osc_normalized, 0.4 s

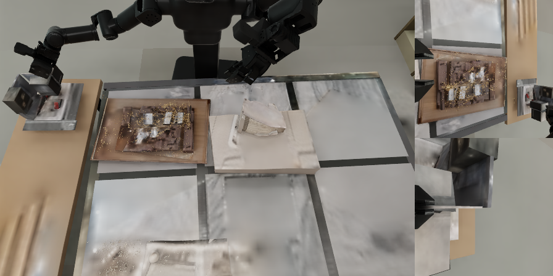R 110 -939 197, 2 -70 -72, -100 -1 -3, 3. L 489 95 614, -1 -65 -76, -100 1 0, 26. Camera 1012 13 1256, -42 0 -91, 1 100 0

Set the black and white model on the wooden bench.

[-0.007, -0.001, -0.211, 0.000, 0.000, 0.000, 0.99, 0.000, 0.000, 0.000, 0.000, 0.000, 0.000, 0.49]
